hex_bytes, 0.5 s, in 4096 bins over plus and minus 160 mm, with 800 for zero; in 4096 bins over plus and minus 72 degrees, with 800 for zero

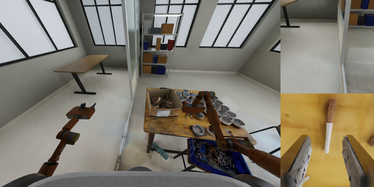R 483 677 473, 0 100 0, 100 0 -5, 22. L -444 514 474, 2 16 99, 100 1 -2, 84. Base. Camera 719, 0 64 77, 100 0 0

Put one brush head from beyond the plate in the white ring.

83F81A97980380180CBD780080080080080080000D800800800
